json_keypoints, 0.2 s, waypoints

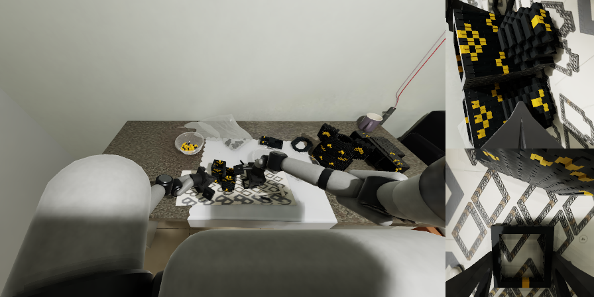R 488 -67 17, -2 24 -97, 100 9 1, 55. L 492 106 44, 44 -73 -52, -37 37 -85, 0. Base. Camera 66 61 676, 70 1 -71, 0 -100 -1
{"right": {"points": [489.5, -96.6, 133.1, 450.6, -70.7, 16.5, 524.8, -64.1, 17.0]}, "left": {"points": [439.4, 194.0, 106.3, 488.5, 109.6, 35.8, 496.0, 102.1, 52.8]}, "base": [0.0, 0.0, 0.000]}

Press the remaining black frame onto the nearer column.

{"right": {"points": [488.8, -95.4, 134.8, 470.1, -67.9, 18.3, 504.6, -65.0, 18.5]}, "left": {"points": [436.5, 192.5, 112.7, 483.5, 109.4, 39.3, 491.2, 101.5, 56.0]}}
